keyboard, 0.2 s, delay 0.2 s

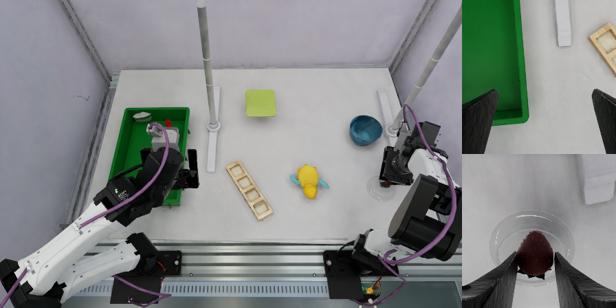R 449 894 412, 11 93 36, 96 0 -28, 32. L -170 740 383, 12 57 81, 99 -7 -10, 85. Camera 941, -4 87 50, 100 4 0

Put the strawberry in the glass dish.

R> r6 z15
